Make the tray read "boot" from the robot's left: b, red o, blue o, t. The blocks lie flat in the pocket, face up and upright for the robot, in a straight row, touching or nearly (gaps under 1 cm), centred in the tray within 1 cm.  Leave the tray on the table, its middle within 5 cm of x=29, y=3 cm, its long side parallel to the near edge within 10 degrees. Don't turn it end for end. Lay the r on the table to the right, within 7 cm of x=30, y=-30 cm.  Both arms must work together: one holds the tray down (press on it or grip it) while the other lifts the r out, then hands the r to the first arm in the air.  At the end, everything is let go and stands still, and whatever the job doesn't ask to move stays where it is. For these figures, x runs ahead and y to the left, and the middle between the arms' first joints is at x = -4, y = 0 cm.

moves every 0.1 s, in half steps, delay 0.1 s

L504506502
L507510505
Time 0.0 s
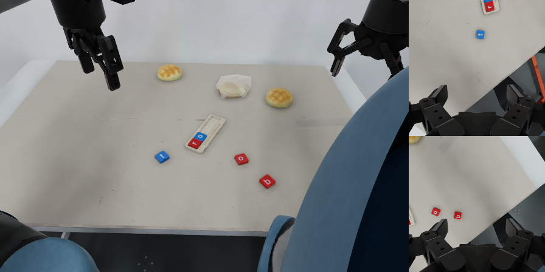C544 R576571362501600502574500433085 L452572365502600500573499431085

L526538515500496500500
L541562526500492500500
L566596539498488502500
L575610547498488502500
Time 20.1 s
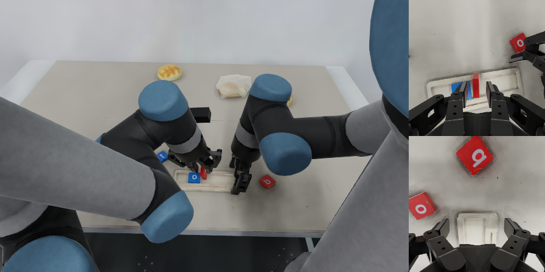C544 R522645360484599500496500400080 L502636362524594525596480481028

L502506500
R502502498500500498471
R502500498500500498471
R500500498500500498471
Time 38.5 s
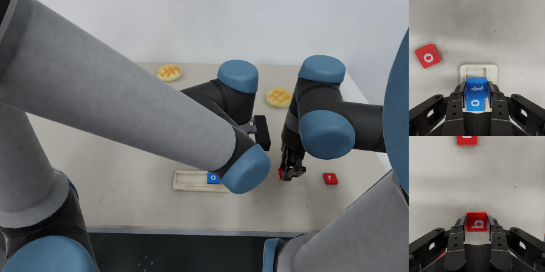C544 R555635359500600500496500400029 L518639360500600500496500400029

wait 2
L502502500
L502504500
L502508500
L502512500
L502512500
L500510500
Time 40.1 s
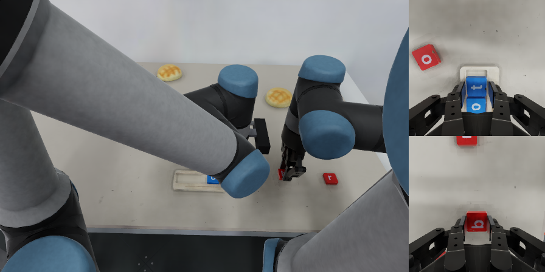C544 R555635359500600500496500400029 L518641360500600501496501400037

L502500516508500499500
L501500512
L501498506
L500496504
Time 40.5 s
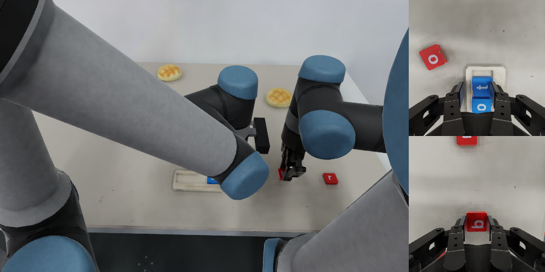C544 R555635359500600500496500400029 L519641362500600505496505400038

L500470502
L500446502
R490492501 L480424502
R480486500 L458422504
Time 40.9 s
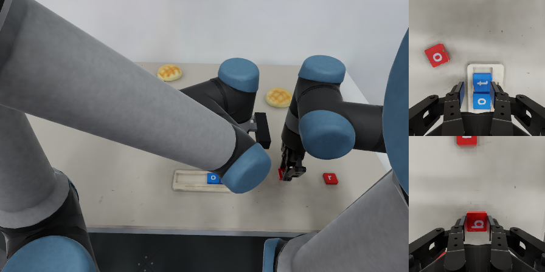C544 R555635359500600500496500400029 L518636362500600504496504400038

R436478502 L410436505
R400478504 L380452506498500498500
R360484506 L352464505
R350494505 L350464505
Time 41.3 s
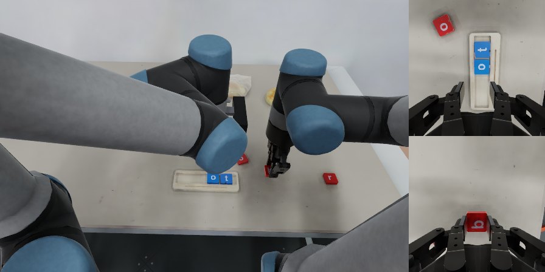C544 R543632359500600500496500400029 L502626363500600504496504400038

R342500506 L348466505498500500500
R344500506 L348468505
R344504506 L348468505496498500540
R344508506 L346468504498498498540
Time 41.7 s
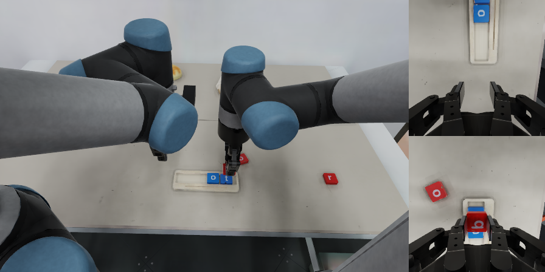C544 R515632360500600500496500400029 L475620364500600502496502400038

R366526506 L352470503496498498540
R388540503500502498490 L356470503498500498534
R436542502 L394476503498500500522
R466530501 L428480503500500500510
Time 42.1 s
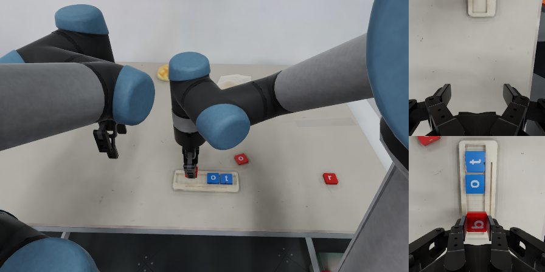C544 R493636361500600500496500400029 L448615364500600500497500400080

R494516503 L470490503
R496508500 L486494503
hold
hold
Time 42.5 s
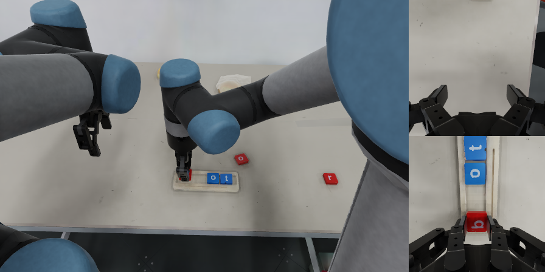C544 R490639361500600500496500400029 L442614365500600500497500400085

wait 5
R500502500
R502502498
R502508498
R504512498
R502512500
R502508500
R502504500
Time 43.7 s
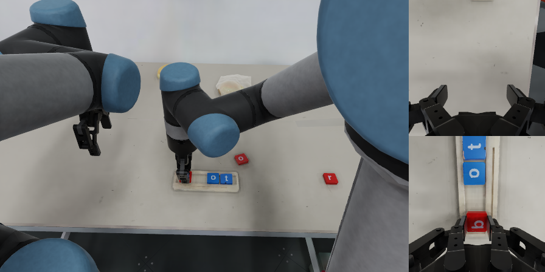C544 R490641361501600500496500400029 L442614365500600500497500400085

hold
hold
hold
R502502502500500500514
R500502504502500502509
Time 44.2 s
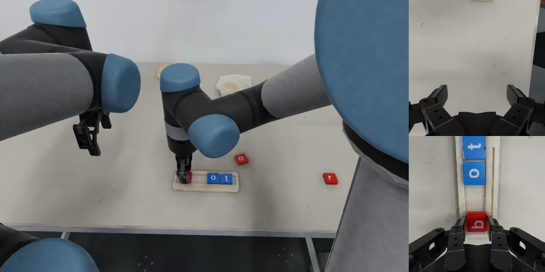C544 R491641361501600500496500400029 L442614365500600500497500400085

R501502512504500502509
R502502518508500499505
R502500516506500499500
R499500512
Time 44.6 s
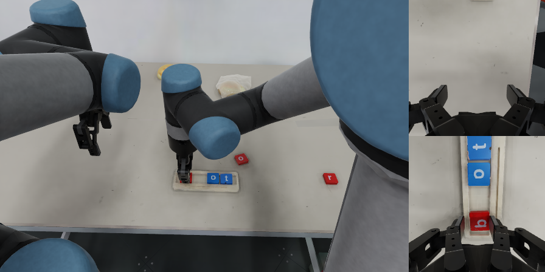C544 R491641363500600503496503400038 L442614365500600500497500400085

R498498504
R498496502
R500472500502500500500
R500450500
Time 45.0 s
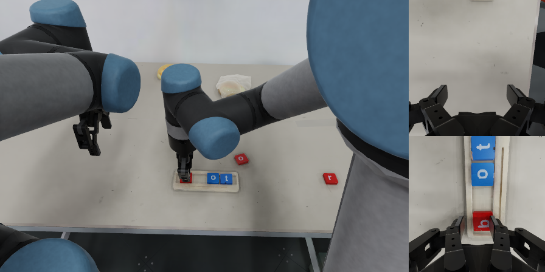C544 R491641364501600504496504400038 L442614365500600500497500400085

R515446509502494500512
R532462515500488500512
R576482533498476500512
R609490543496468500500
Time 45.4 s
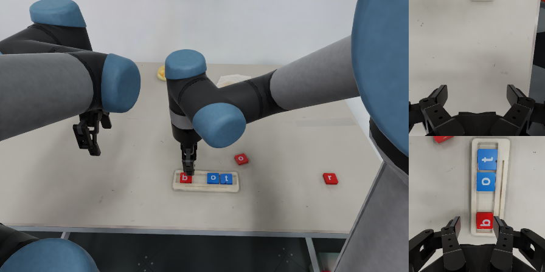C544 R495634365501600504500504400049 L442614365500600500497500400085

R636498555496460500500
R640498556496458500500
R626506550496462500500
R611512543496468500500
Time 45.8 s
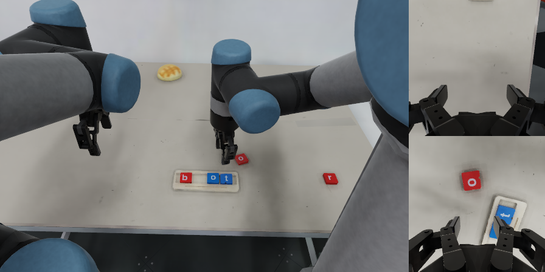C544 R518634375500600501524501403050 L442614365500600500497500400085

R567516525498482500500
R535514512498490500500
R506508501
R502504500
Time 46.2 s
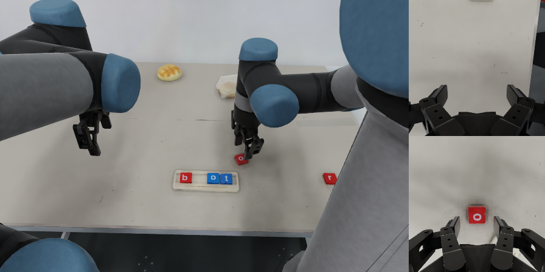C544 R530636379500600500535500406050 L442614365500600500497500400085

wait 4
R500506500
R498510500
R498524500
R498534498500502500500
